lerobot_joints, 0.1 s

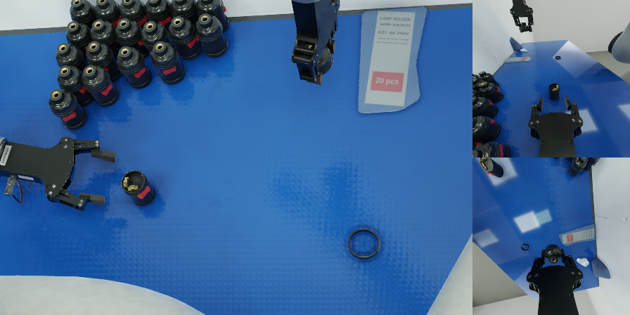R joints 101 27 -116 -81 52 61 49, 463 -121 184, -1 1 -100, 96 -28 -1, 39. L joints -51 39 103 -38 -77 -47 -80, 368 192 47, -6 -95 -31, -100 6 0, 58. Camera 5 -202 861, 42 22 -88, 10 -98 -19
{"right_j1.pos": 101.1, "right_j2.pos": 27.1, "right_j3.pos": -115.6, "right_j4.pos": -80.9, "right_j5.pos": 51.6, "right_j6.pos": 60.7, "right_j7.pos": 49.3, "right_grip.pos": 55, "left_j1.pos": -50.7, "left_j2.pos": 39.4, "left_j3.pos": 103.5, "left_j4.pos": -38.1, "left_j5.pos": -77.1, "left_j6.pos": -47.3, "left_j7.pos": -79.6, "left_grip.pos": 83}

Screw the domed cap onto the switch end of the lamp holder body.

{"right_j1.pos": 101.6, "right_j2.pos": 26.8, "right_j3.pos": -116.2, "right_j4.pos": -80.9, "right_j5.pos": 51.6, "right_j6.pos": 60.4, "right_j7.pos": 49.0, "right_grip.pos": 0, "left_j1.pos": -52.0, "left_j2.pos": 38.9, "left_j3.pos": 106.9, "left_j4.pos": -37.7, "left_j5.pos": -79.3, "left_j6.pos": -48.1, "left_j7.pos": -79.6, "left_grip.pos": 82}
